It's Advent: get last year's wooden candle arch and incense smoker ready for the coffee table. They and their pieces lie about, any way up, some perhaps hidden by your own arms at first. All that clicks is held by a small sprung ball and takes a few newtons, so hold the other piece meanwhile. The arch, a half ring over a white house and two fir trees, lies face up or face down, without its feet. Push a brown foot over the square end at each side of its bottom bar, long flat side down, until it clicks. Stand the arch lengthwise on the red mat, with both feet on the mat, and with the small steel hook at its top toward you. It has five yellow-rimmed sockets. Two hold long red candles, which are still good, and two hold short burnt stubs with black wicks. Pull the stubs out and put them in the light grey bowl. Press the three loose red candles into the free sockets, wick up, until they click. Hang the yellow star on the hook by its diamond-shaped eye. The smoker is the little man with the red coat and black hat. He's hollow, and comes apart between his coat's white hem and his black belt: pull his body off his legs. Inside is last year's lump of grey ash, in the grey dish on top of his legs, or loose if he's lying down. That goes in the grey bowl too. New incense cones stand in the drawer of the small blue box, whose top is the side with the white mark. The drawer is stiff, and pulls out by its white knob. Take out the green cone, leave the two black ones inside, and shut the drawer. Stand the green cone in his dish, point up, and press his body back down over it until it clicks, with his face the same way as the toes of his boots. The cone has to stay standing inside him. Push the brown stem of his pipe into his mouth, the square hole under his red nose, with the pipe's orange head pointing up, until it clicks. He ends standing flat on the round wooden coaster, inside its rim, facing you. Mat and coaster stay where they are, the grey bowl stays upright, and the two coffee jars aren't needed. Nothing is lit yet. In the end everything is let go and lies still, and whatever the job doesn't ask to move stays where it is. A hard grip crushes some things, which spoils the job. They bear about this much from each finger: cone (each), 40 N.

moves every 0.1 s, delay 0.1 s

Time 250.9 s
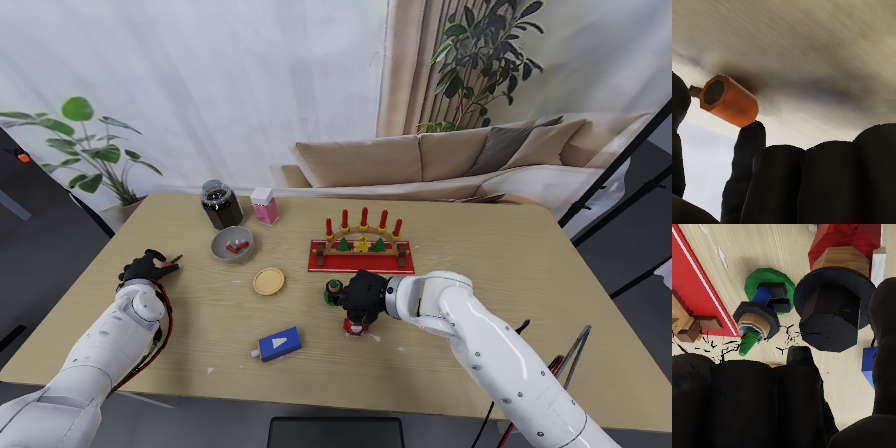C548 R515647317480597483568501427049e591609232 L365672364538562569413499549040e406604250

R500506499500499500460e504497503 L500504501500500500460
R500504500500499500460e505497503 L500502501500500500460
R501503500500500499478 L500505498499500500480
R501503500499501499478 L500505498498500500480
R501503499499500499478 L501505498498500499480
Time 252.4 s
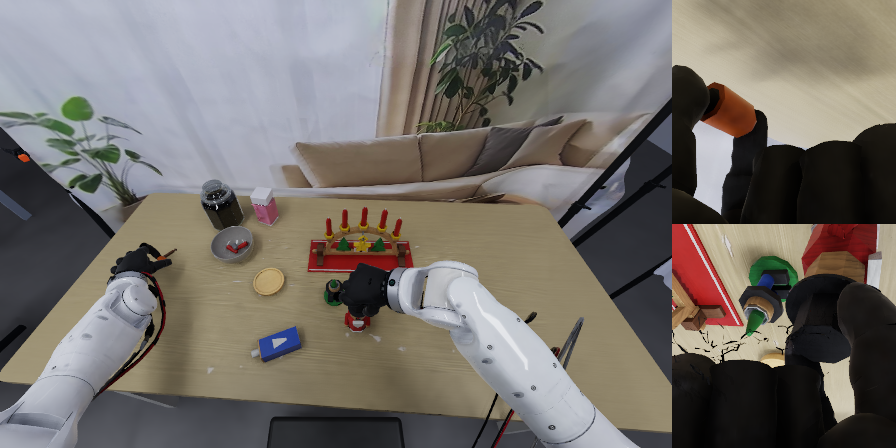C548 R515640317481596482569500427028e592607236 L365662364538562569413499549026e402603244

R499498501
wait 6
R496480506
R492460513
R487451521502501500490
R486456523
R482474526502501500490
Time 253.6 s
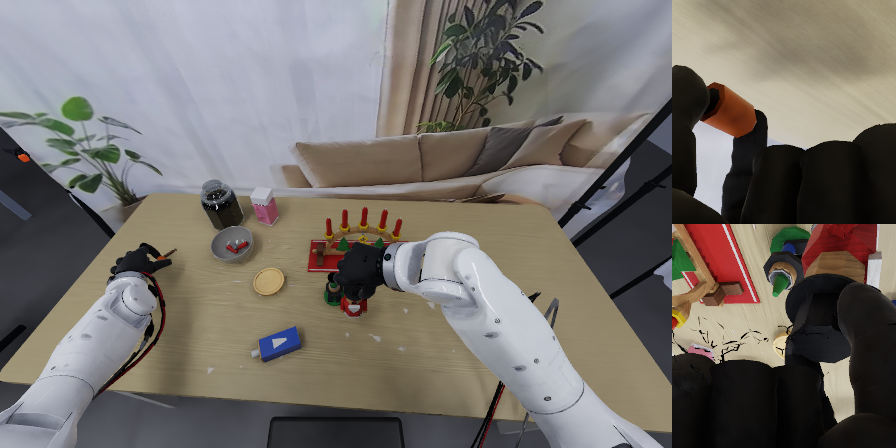C548 R510623323481596481568499427028e587608246 L365662364538562569413499549026e402603244

R481491531
R481501528500501499490
R483505525
R486508520500501499490
R489509516
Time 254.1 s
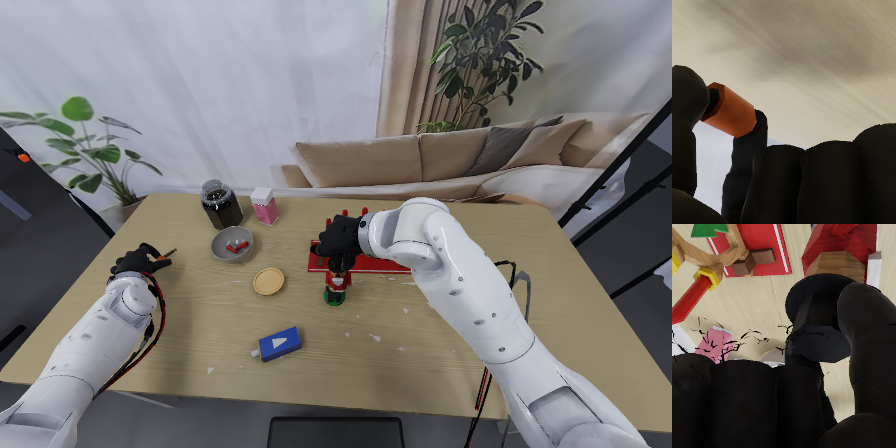C548 R502621335482597484567500426028e579607258 L365662364538562569413499549025e402603244

R492506510
R497509504
R499512501
R500513500
R500512499
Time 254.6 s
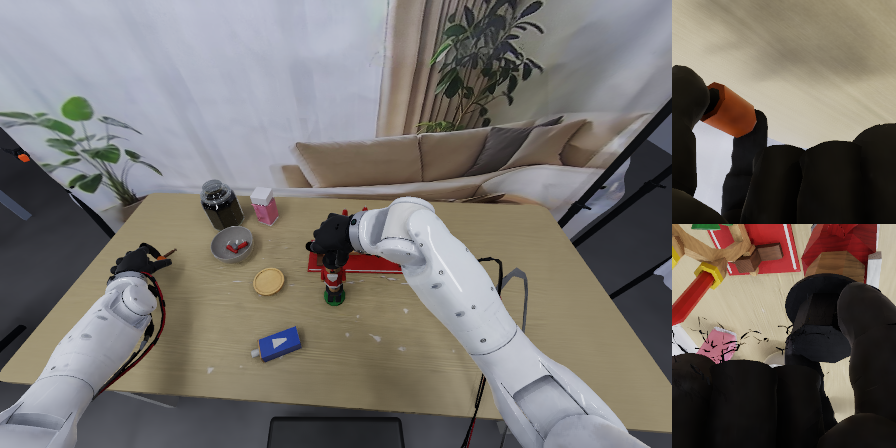C548 R499625339482597484567500426028e576607260 L365662364538562569413499549025e402603244

R500511499
R501511499
R501510500
R501510500
R500507499
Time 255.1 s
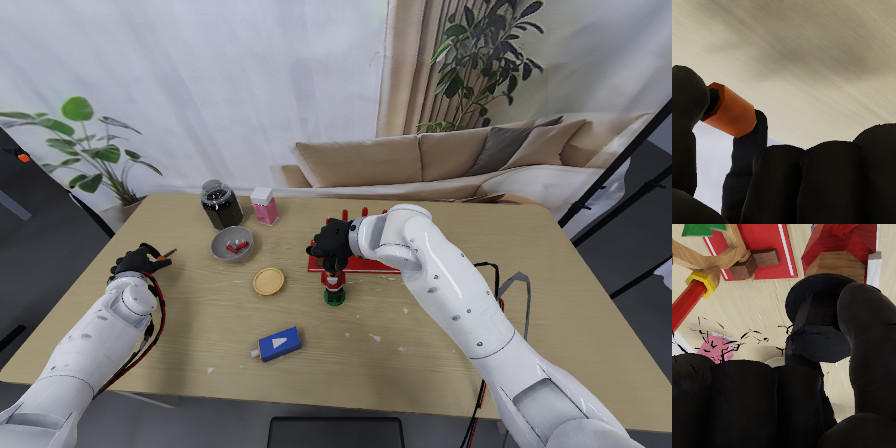C548 R499629339482597484567500426028e576608259 L365662364538562569413499549025e402603244

R501504499
R501502500
R501502500
R501502499
R501502499
R500502500
hold
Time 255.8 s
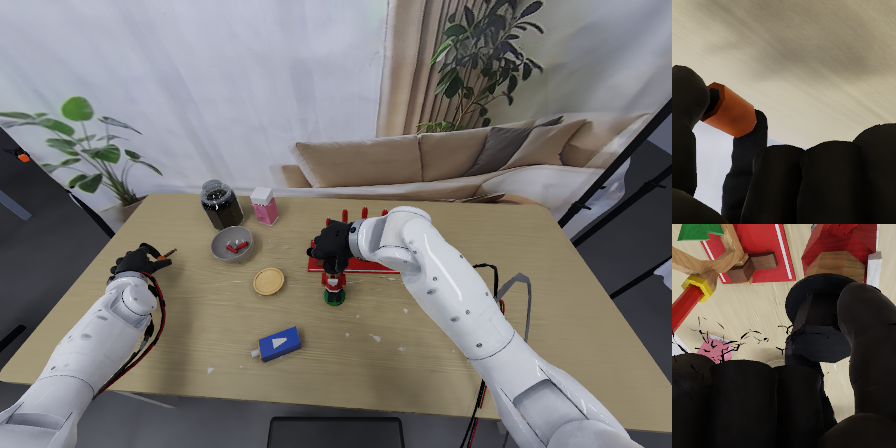C548 R499630339482597484567500426028e576608259 L365662364538562569413499549025e402603244

hold
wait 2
R500502500
R500504501
R501506500
R501508500
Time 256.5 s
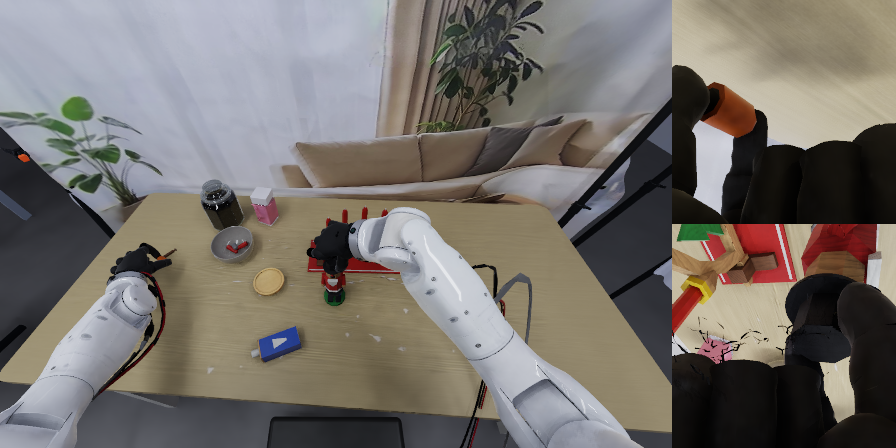C548 R499631339482597484567500425028e576608259 L365662364538562569413499549025e402603244

R501507499
R501507499
R501508500
R501507500
R501507499
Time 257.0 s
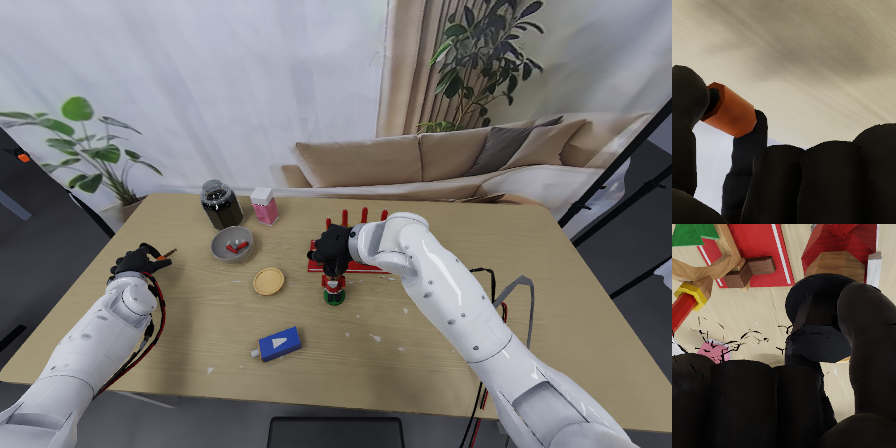C548 R499633339481597484567500426028e576608258 L365662364538562569413499549025e402603244

R501508499
R501508499
R501505499
R502505499
R502505499
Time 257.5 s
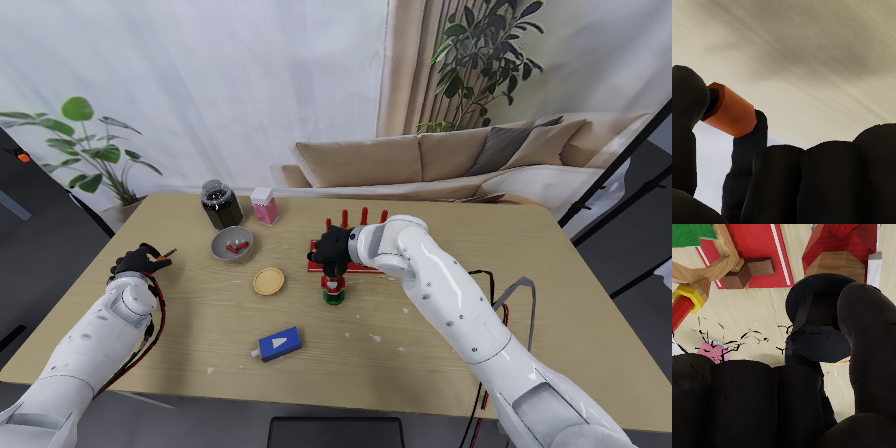C548 R499635340481597484567501426028e575608258 L365662364538562569413499549025e401603242

R502505498
R500500500500500500490
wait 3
R485488503500498500490 L498486483500497493490
R469475506500496500490 L495472465499494485490
R464472507500496501490 L494470462499494486490
R469480508500496500490 L496474468500495488490
R473485507500497500490 L498478471500496489490
R469490507500496500490 L498479472499496489490
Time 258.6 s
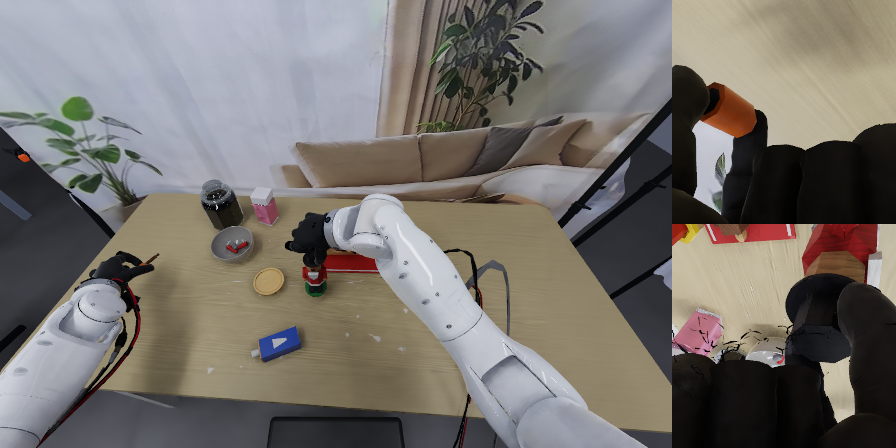C548 R486626342482597483571501430028e566606267 L363651349545553572411520540025e395600226

R465495507500496500490 L501480472499495487490
R468498507500496500490 L502483476499495489490
R468499507500496501490 L506486478499495489490
R467500508500496500490 L511489479499495488490
R468499506500496500490 L511490481500495489490
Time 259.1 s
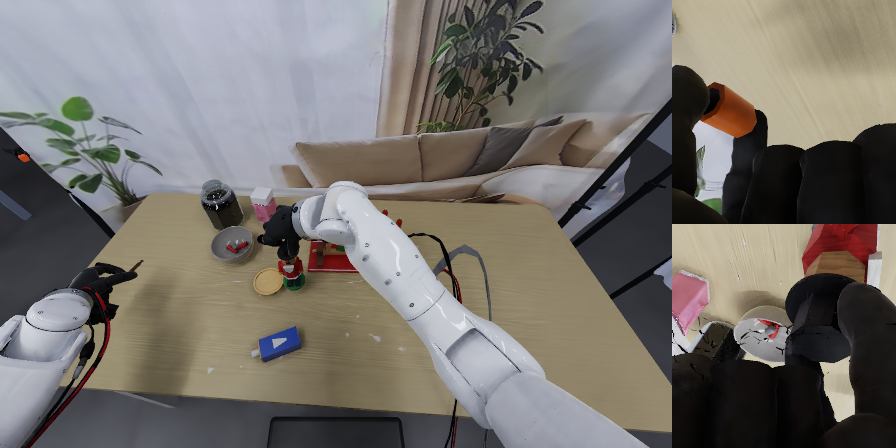C548 R469624346483597481576501434028e555601274 L365642337549544575414540532025e395598213

R468499506500496500490e481484516 L515494484500495488490
R466500507500496500490e479481517 L520497485499495487490
R469500507500497500490 L520498487499496488490
R477508506499498500490 L524498486500495487490
R483516505499498499490 L529499485499493485490
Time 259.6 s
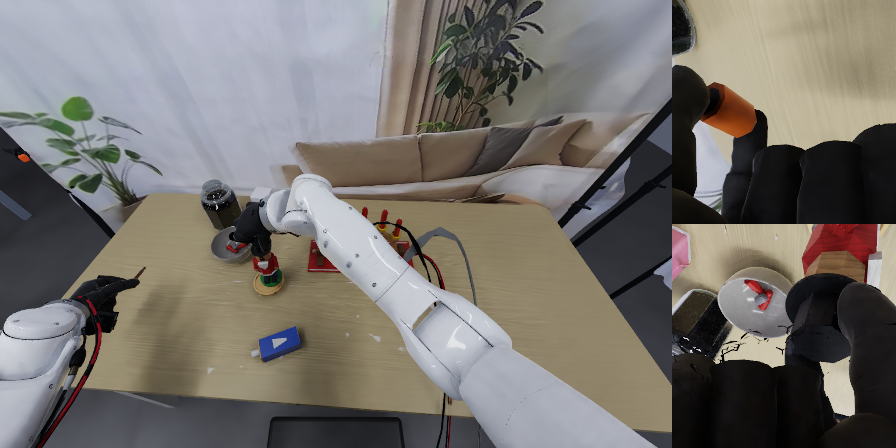C548 R453624348483597480580502440028e544594280 L374640329551534579423559524025e400600205

R491514503 L522500490499495489490
R497505500 L521498490500495489490
L526499486500494486490
L521500490500496490490
L520500490499495490490
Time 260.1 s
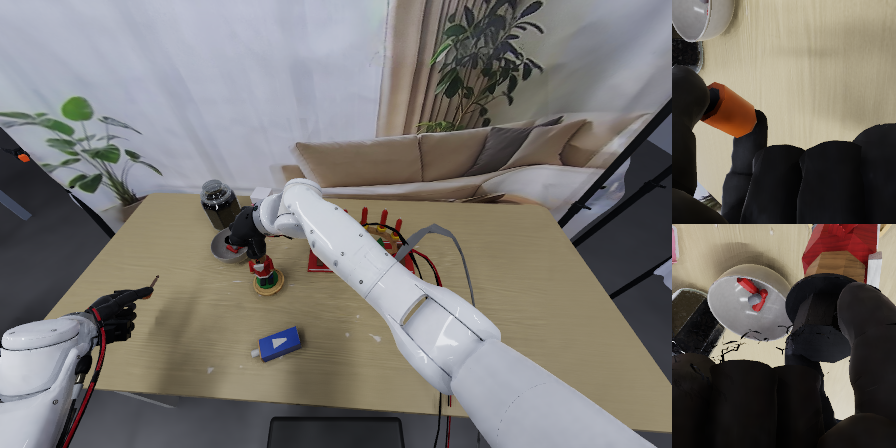C548 R449629349485597479581500441028e541592282 L388640322550523584438577516025e411605200

L527499487499493486490
L522499491500495489490e515504492
L522499494500496490490e513503494
L530501493499496489490
L529501495499496490490
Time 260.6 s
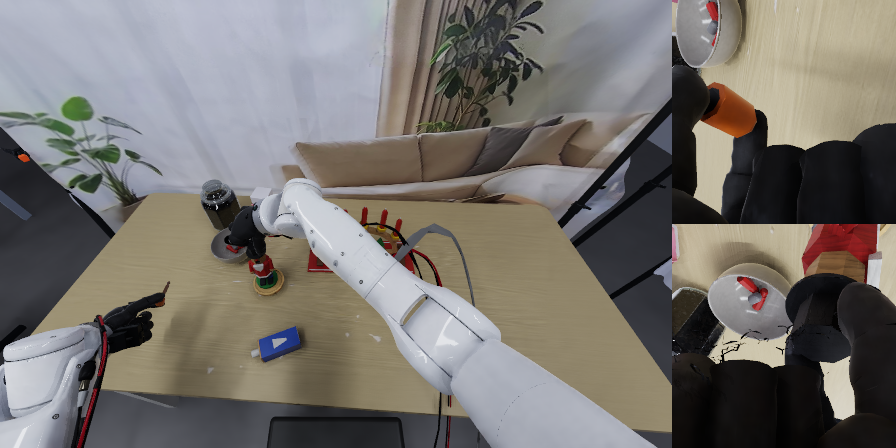C548 R449628349484597479581500441028e541592282 L399639318546515588453588510025e418608197

Re504498503 L528501497499496491490e498496493
Re504498503 L533501498499496490490
L535501499499497491490
L535500502499497491490e512504501
L536499504500497491490
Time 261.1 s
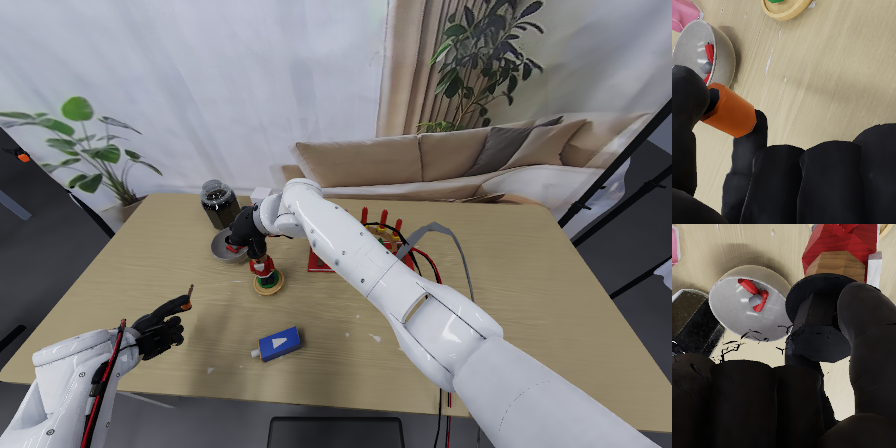C548 R450629349485597479581500441028e541592282 L414640317541509591468595505025e423608195

L538499505500497491490
L526499504500498494490
L526499504500498494490
L531500504500497493490e509503503
L539499506500497491490e508503503
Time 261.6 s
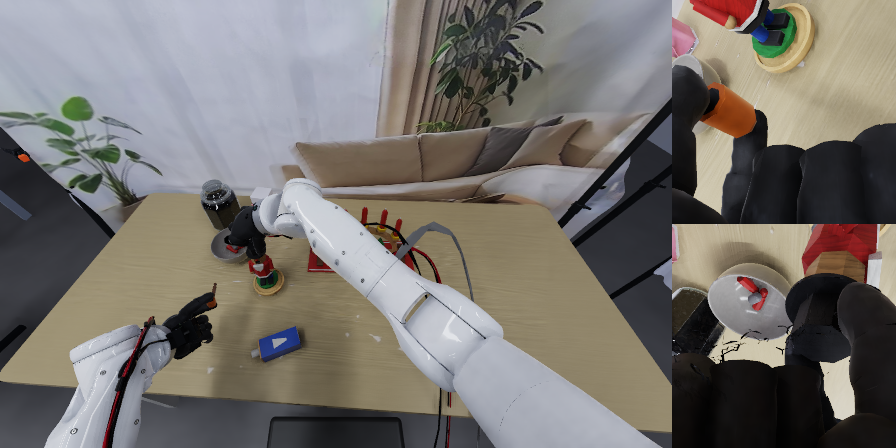C548 R449628349485597479581500441028e541592282 L431640319536504593483598503025e432611197

L525499504500499495490
L526498504500498494490
L528499504500497493490
L531498504500498492490e498501504
L523499503500498494490e487500503
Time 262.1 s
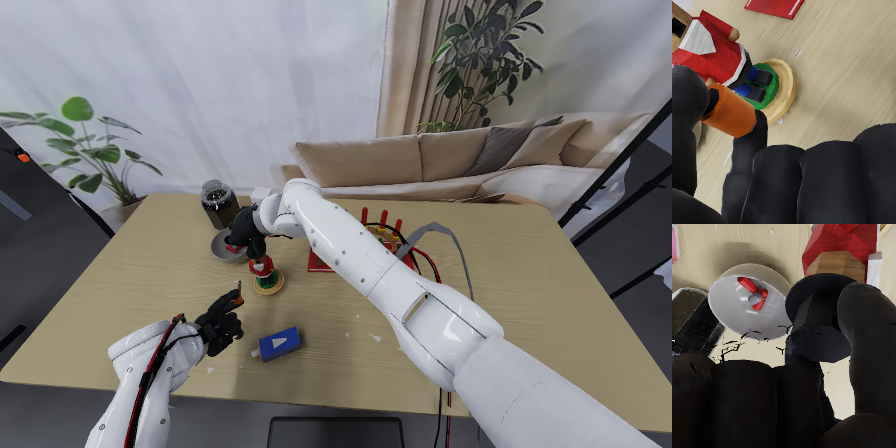C548 R449628349485597479581500441028e541592282 L444640320532501595493600502025e437613198

L516500502
L512500506500499498490
L507500510e489503512
L505500510500499498490e482502513
L503501508
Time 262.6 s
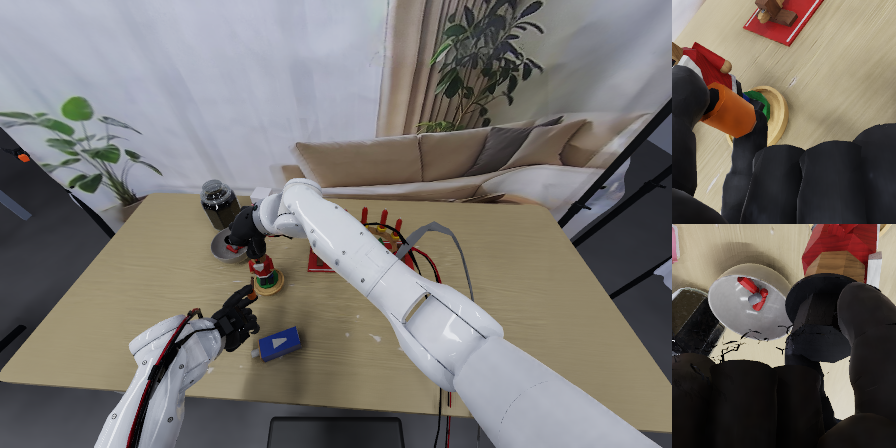C548 R449628349485597479581500441028e542592282 L450639323530499595499600502025e432613201

L504501507
L504501507500500499490
L504501507e489501510
L503501506500499499490e486500509
L501500503
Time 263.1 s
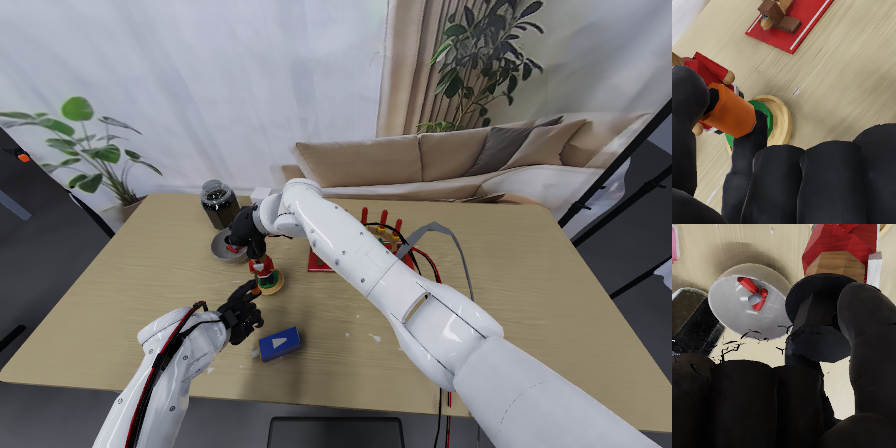C548 R449628349485597479581500441028e542592282 L452640326530498595500600502025e429614205

hold
hold
hold
R501503501
R502506501
R503506501
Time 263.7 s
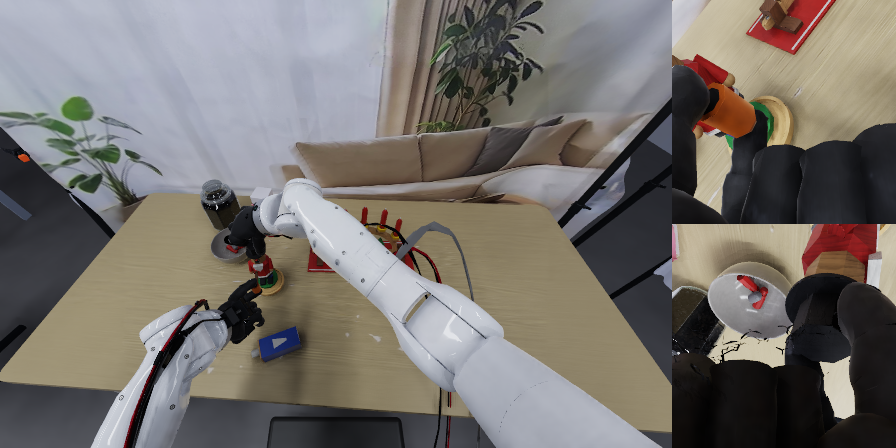C548 R449629350484597480581501441028e542592282 L452640327530498596500600502025e427614206

R502507500
R500508499
R501509499
R501506499
R501504499
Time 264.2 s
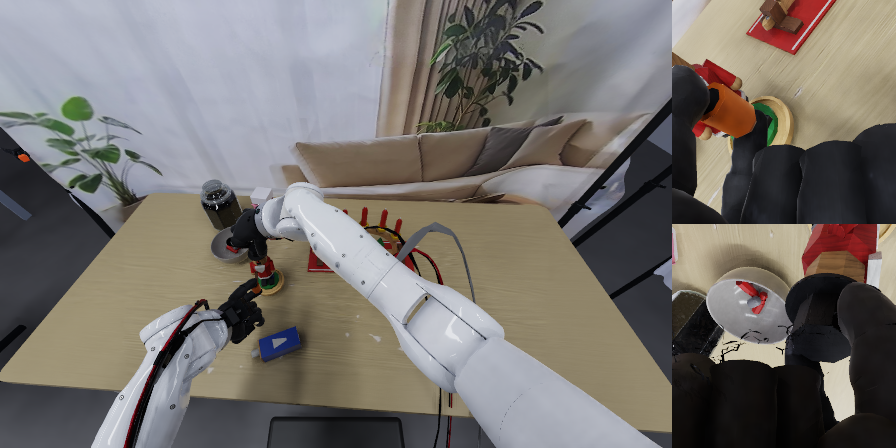C548 R450631350484597480581501441028e542592282 L452640327530498596500600502025e427614206

R501503500
R501503500
R501503500
R501502500
R501502500
R501502500
R501502500 L500501503499501499490
R501502500 L500501506
R501502500 L498500506
R501502499 L498500506500501499490e489499508
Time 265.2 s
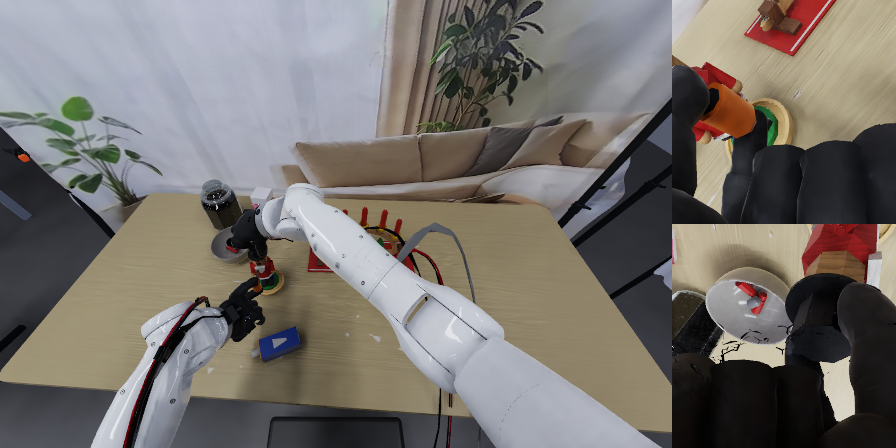C548 R450631350484597480581501441028e542592282 L452640328530499595501600501025e427614208

R501502499 L499501507e486499509
R501502500 L498501506
R501502500 L500500505500501499490
R501502499 L500500506499502499490
R501502499 L499500505
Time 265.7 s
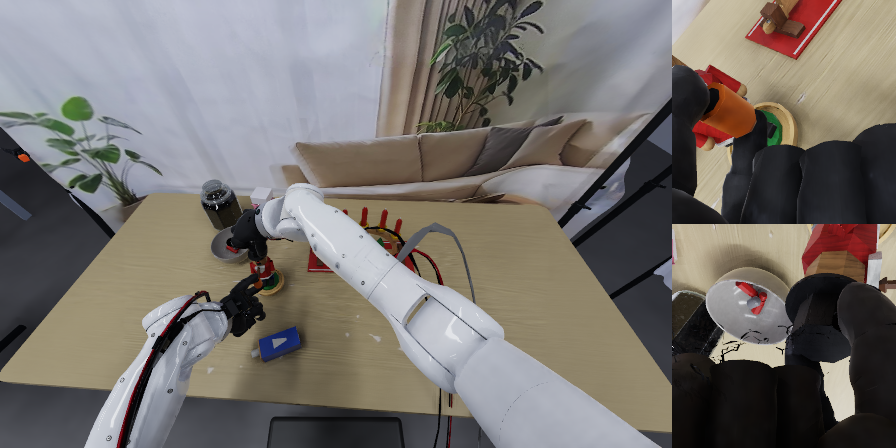C548 R450631350484597480581501441028e542592282 L452640331533499595503600500025e423614211

R501502500 L497500506e489498507
R501502500 L498500507e488498508
R501502499 L498500506
R501502499 L500500506
R500502499 L499500506
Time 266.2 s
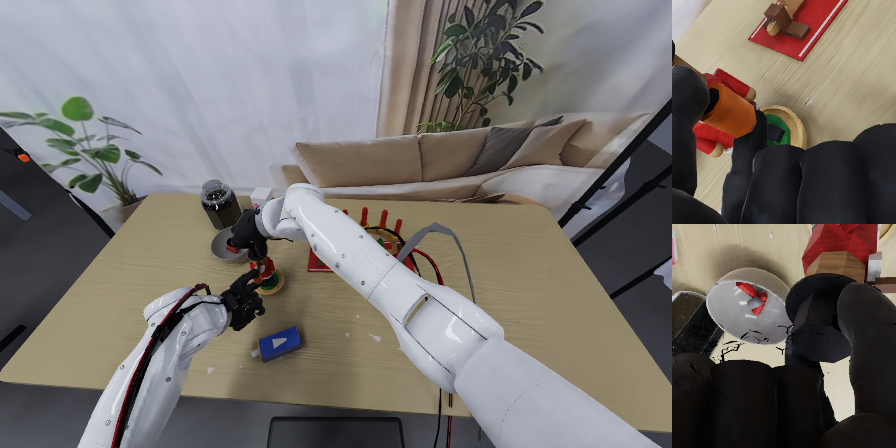C548 R450631350484597480581501441028e542592282 L452640334533499594503600500025e421614215

L498501505
R501502499 L498501505
R501502499 L499501507e494499508
L499501506e493498507
L498501505
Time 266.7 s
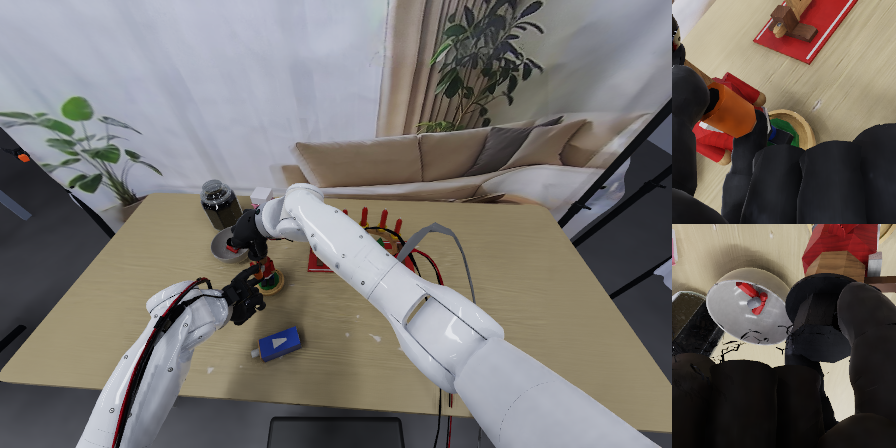C548 R450631350484597480581501441028e542592282 L451640337533499594503600500025e420614218

L498501506
L499501505
R500502498 L500500500
R499502497 L500500500
R499502497
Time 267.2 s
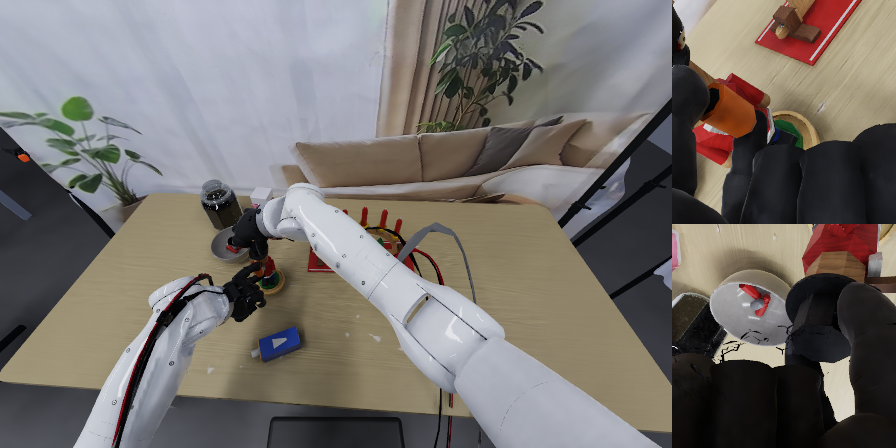C548 R450631350484597480580501440028e542592282 L451640338533499594503600500025e419614220

R499502497
R499502497
R499502497 L500500500500500500519
R499502497 L500500500500500500519
R499502497 L500500500500500500514
R500502498
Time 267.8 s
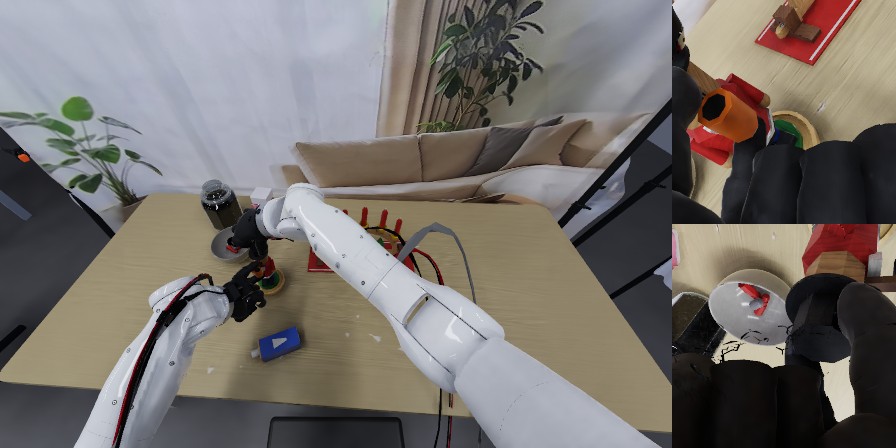C548 R450631350484597480580501440028e542592282 L451640338533499594503600500035e419614219

R500502498
R500502498
R500502498
R500502498
R500502498
R500502498 L502500488
R500502498 L504500476
R500501499499500500519 L503499469
R501501501500500500519 L499498468
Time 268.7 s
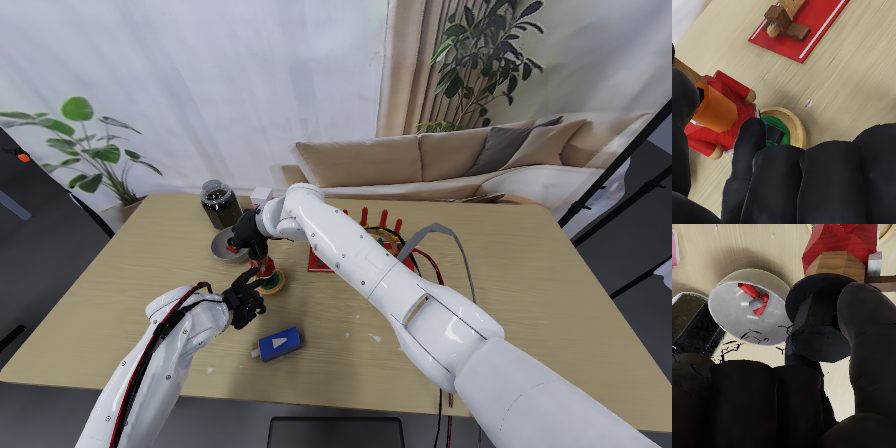C548 R450631350484597480580501440028e542592282 L452640333533499594503600500035e419613214

R501501501500500500514 L491494468
L485492468
R499498500 L486493475
R499485500 L493497487
R500471500 L499499496
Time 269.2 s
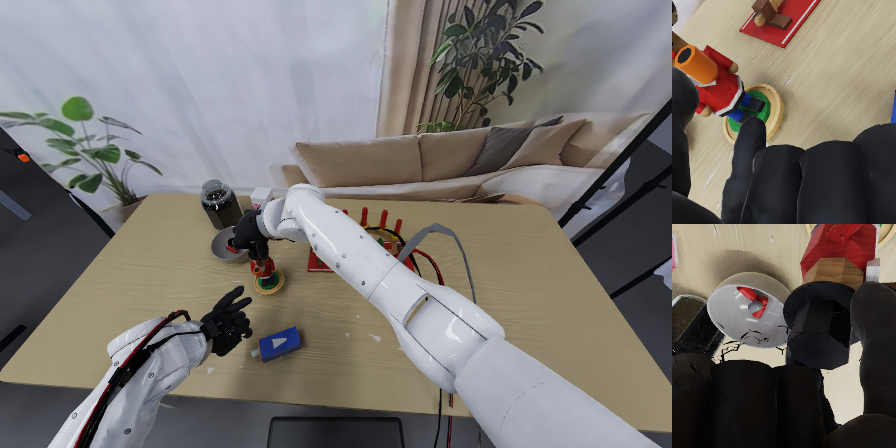C548 R451632350485597479580500440037e542592282 L447637319533499594503600500035e415607200

R506467496
R513472491
R521485484
R524493481
R523497482
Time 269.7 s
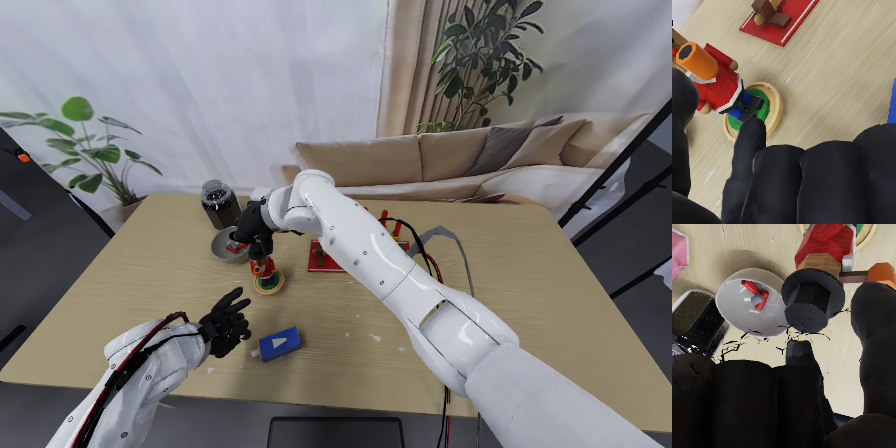C548 R457621345485597479580500440037e548595281 L447637319533499594503600500035e414607200

R513496489
R510496491
R512496490
R512497491
R509497493
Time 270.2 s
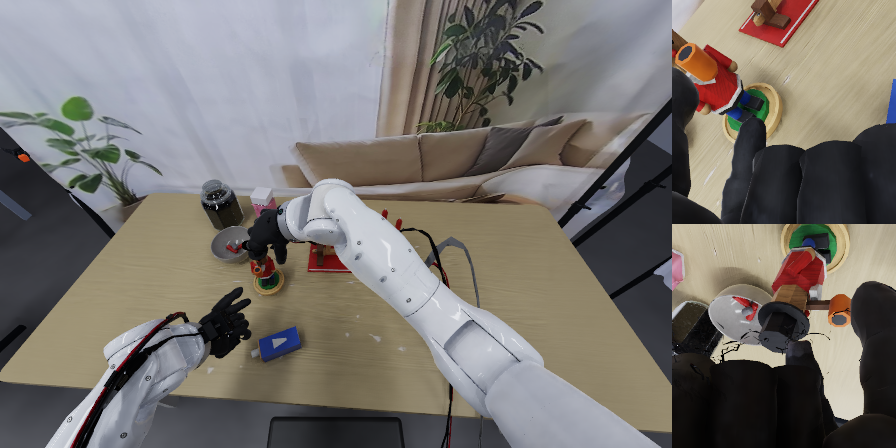C548 R466621339484597479580500440037e556600276 L447637318533499594503600500035e414607200

R507497494
R506497495
R506497496
R506497496
R506498496
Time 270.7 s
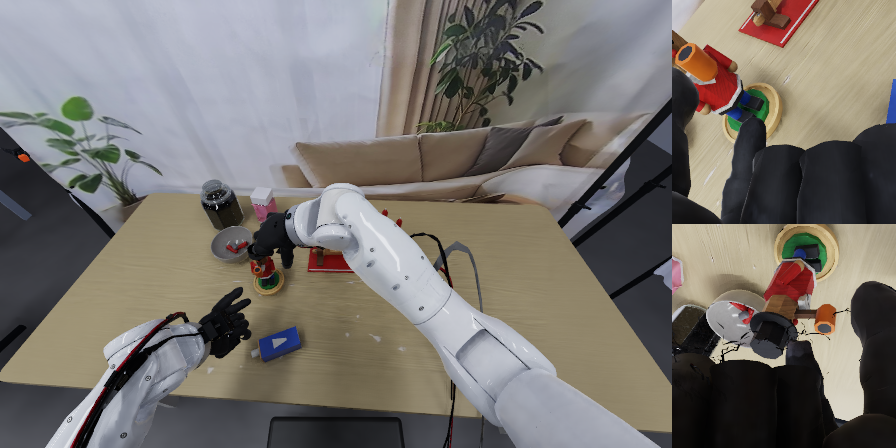C548 R469621336484597479580500440037e559602274 L447637318533499594503600500035e414607200

R504498497
R502498498
R500497499
R499497500
R499497501
